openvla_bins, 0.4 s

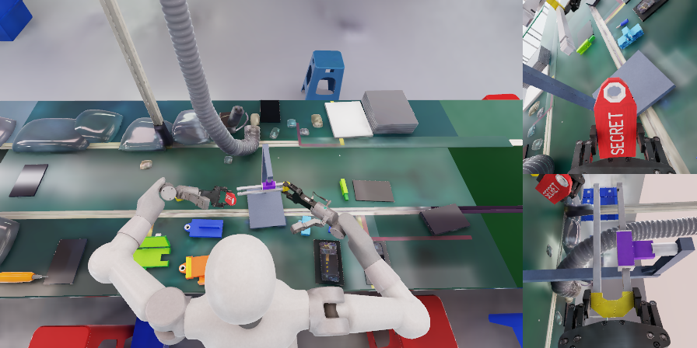R 103 61 1130, -79 -52 34, 1 -56 -83, 54. L -152 106 1232, 89 14 43, -20 98 9, 49. Camera 1244, 2 -55 -84

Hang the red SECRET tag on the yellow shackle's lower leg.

128 128 128 128 128 128 46 136 133 102 48 168 77 25
